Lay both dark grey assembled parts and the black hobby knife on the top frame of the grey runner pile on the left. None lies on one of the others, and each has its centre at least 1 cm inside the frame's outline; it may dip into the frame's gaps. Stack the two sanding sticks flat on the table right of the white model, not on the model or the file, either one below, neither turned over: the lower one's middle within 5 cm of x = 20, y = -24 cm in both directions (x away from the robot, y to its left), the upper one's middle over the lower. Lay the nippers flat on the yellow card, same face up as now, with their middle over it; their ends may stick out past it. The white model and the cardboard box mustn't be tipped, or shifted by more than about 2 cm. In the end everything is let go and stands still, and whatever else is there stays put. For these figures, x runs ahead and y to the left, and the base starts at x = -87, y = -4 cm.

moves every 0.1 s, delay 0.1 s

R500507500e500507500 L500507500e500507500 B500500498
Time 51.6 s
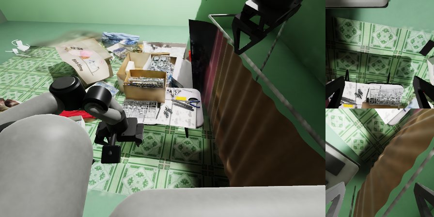C546 R552545345499596529576482563089e596494271 L469617319500600499400500499089e411559259

R498513499e500514499 L501513500e500514500
R498518498e499519499 L500518499e499518500
R497520499e498523498 L501522499e499522500
R497521498e499523498 L501522499e499523500
R498520499e498523498 L500521499e499521501
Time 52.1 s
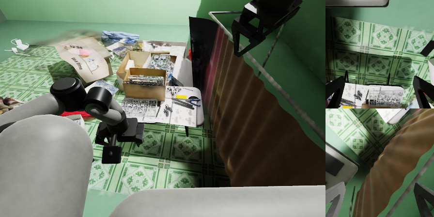C546 R552548345499596529575481563089e595495271 L468619318500600499400500498089e410560257

R497521499e498524497 L501522499e499523501
R496521498e498524498 L501522499e499523501
R498520499e499523498 L501521500e500522500
R499520499e499522498 L501519500e499520501
R498521499e498524498 L501522500e499523501
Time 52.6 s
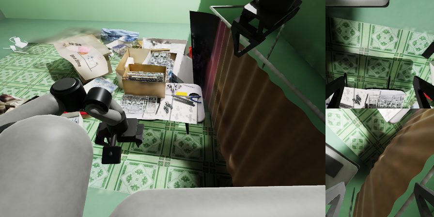C546 R551550342499596529576482563089e594498268 L467621316500600499400500499089e409562256

R498521499e499524498 L502522499e499523500
R499520499e498523498 L501520499e499521501
R498520499e498524497 L501522499e499523501
R496521499e498524498 L501523499e499523500
R498521500e499523499 L501521499e499522500
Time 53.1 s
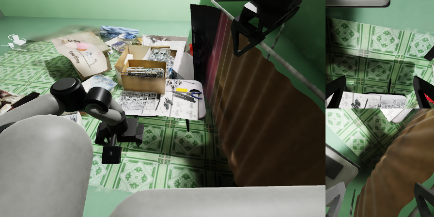C546 R550548344499596529576482563089e593496270 L466619319500600499400500499089e408561258

R499520499e498522498 L501520499e499521500
R498521499e498524497 L501522499e499523501
R497521498e499523498 L501522499e499523500
R499521500e500523499 L501521500e500522500
R499520499e499522499 L501519501e499520501
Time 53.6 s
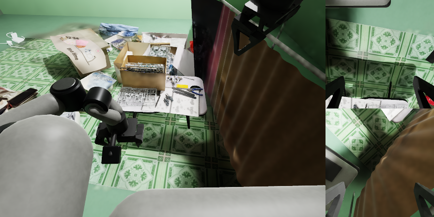C546 R552544346499596529576481563089e595491272 L468615320500600498400500499089e410556259

R498521499e498523498 L501521500e499522501
R497521498e499523498 L501522499e499523500
R498519499e498522498 L501520500e499521501
R498521499e498524498 L501522500e499523501
R497521499e499524498 L502522499e499523500
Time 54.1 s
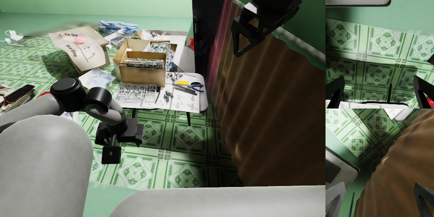C546 R551548345500596529577481561089e593495270 L467619320500600499400500501089e408560261

R498520499e498523498 L501520499e499521501
R498521499e498524497 L501522498e499523501
R497521498e498524497 L502523498e499523500
R498520499e499523498 L501521500e499522500
R499520499e498523498 L501520500e499521501
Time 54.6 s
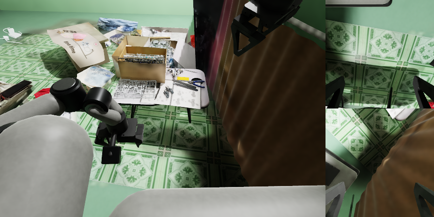C546 R553544347500596529577481561089e595491272 L468615322500600499400500501089e409556263

R498521499e498524498 L502522499e499523501
R497521499e499524498 L502522498e499523500
R499520499e498523498 L501520499e499521501
R498520499e498525497 L501522499e499523501
R497515498e498518497 L501516499e499517501
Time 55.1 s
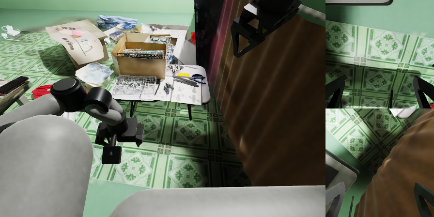C546 R551547343499596529576482563089e595494269 L468619317501600498400501499089e409559257

R498509499e499511498 L501509500e499510500
R498503499e499505498 L501504500e500505500
R498502499e499504498 L501502500e500504500
R498503499e499504498 L501503500e499503500
R499502499e499505498 L501502501e499503501
R499503499e499506498 L501503500e499504501
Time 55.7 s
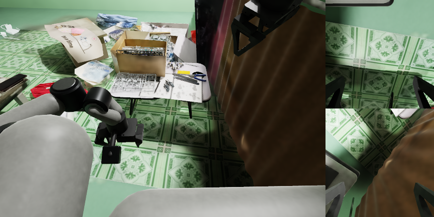C547 R551545345499596529576482563089e594493270 L467617319500600499400500499089e409558258

R499504499e498506498 L501504499e499505500
R498503499e498506498 L501504499e499505501
R498503499e498507497 L501505499e499505501
R498503499e497508497 L501505500e498505501
R497504499e498507498 L501506499e499506501
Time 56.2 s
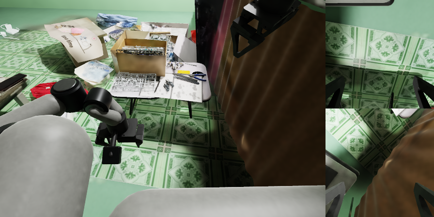C547 R551546345498596529576482563089e594493271 L467618319500600499400500499089e409558258

R499504499e499505499 L501504499e499505500
R499503499e499504499 L501503499e499504500
R498502499e499504498 L501503499e499504500
R499503499e499505498 L502503499e499504500
R499503499e499506498 L501504499e499505500
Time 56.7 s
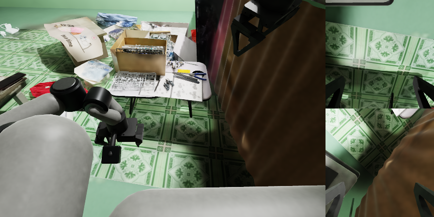C547 R548547347499596529576482563089e592495273 L464619321500600499400500499089e406560261

R499504499e498506498 L501504499e499505500
R498502499e498506498 L501503500e499504501
R497501499e497505497 Le499503501
R498500499e497505497 Le498502501
R498500499e498504497 L501502499e499503500
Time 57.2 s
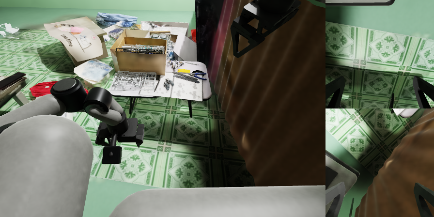C547 R548548347498596529576482563089e592495273 L464620321500600499400500499089e406561261

Re500502499 Le499501500
hold
hold
hold
hold
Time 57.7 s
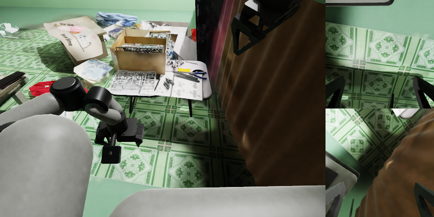C547 R548547347498596529576482563089e591495273 L465618321500600499400500499089e406559261

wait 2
B505501500
B509503501
B514505501
B517506500
B518506500
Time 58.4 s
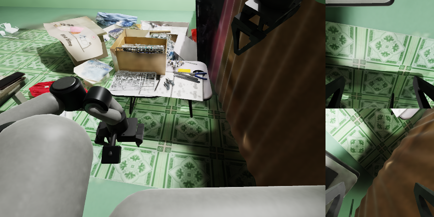C546 R552545346498596529576482563089e595493271 L468617320500600499400500500089e410558260

B519506500
B519506501
B519507501
B518507501
B518507500
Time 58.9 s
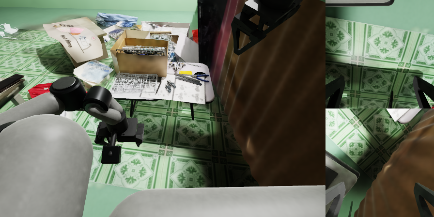C546 R549545345498596529576482563089e593494271 L466617319500600499400500499089e408558260

B518507500
B518506500
B519506500
B519506500
B519507501
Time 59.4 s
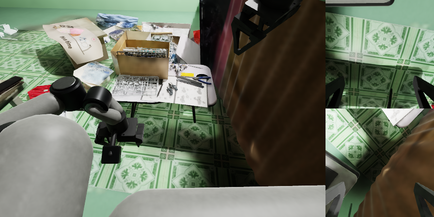C546 R554544346498596529576482563089e597492272 L470616320500600499400500499089e412557260

B518507501
B518507500
B518507500
B518506501
B519506501
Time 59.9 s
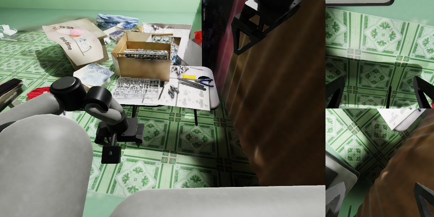C546 R553550347498596529575482563089e597498272 L470621320500600499400500499089e412563260

B519506501
B519507501
B518507500
B518507500
B518506501
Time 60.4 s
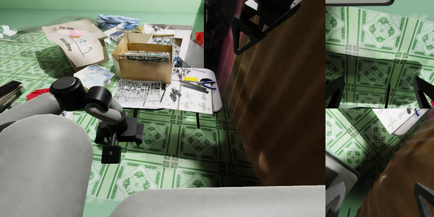C546 R550544346498596529576482563089e594492272 L467616320500600499400500499089e409557260

B518506501
B519506501
B519507501
B519507500
B518507500
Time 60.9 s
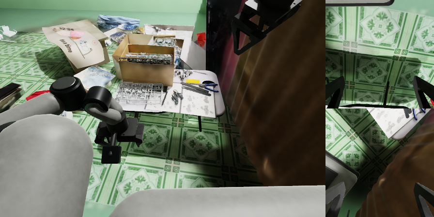C546 R551543345498596529576482562089e594492271 L467615320500600499400500500089e408556260

B518507501
B518506501
B518506501
B519506501
B519507501
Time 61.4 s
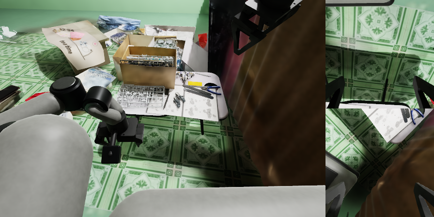C546 R552543343498596529576482563089e595491269 L469614318500600499400500500089e410556258

B519507501
B518507500
B518507500
B518506501
B518506501
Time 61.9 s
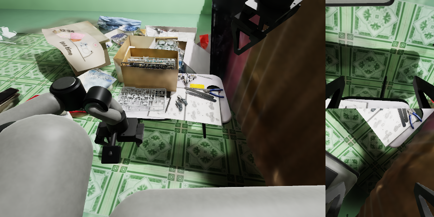C546 R549543346498596529575482564089e593492272 L466615319500600499400500498089e408556259

B519506501
B519506500
B519507500
B518507501
B518507501
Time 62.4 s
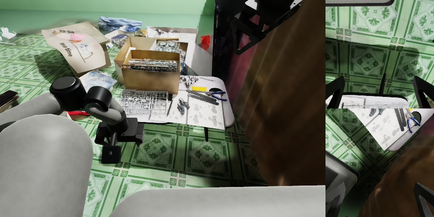C546 R552544347499596529576482562089e595492272 L468616322500600499400500500089e409557262

B518507500
B518506501
B519506501
B519506501
B519507501
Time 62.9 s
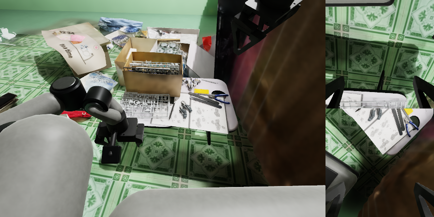C546 R551545353498596529575482563089e595493278 L468617326500600499400500499089e410558266

B518507501
B518507500
B518506500
B518506501
B519506501
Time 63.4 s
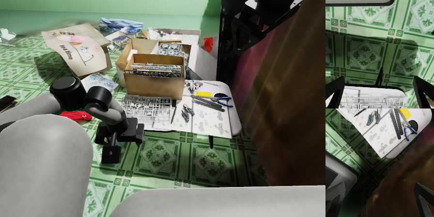C547 R548544346498596529575482563089e591492272 L465616319500600499400500499089e406557259

B519507501
B519507500
B518507501
B518507501
B518506500
